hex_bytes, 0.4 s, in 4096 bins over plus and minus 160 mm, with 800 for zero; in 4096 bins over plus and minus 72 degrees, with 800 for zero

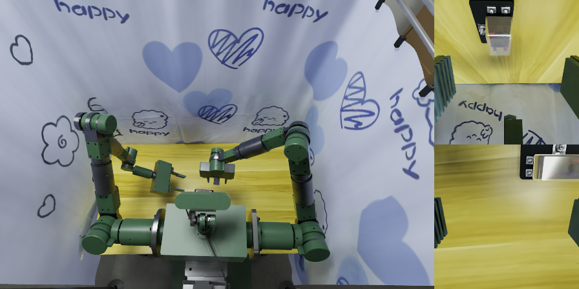R -5 1107 443, -1 100 0, -100 -1 7, 78. L -183 1146 442, 79 62 -3, 4 0 100, 66. Camera 1252, 0 86 50, 100 1 0

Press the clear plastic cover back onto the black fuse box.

done
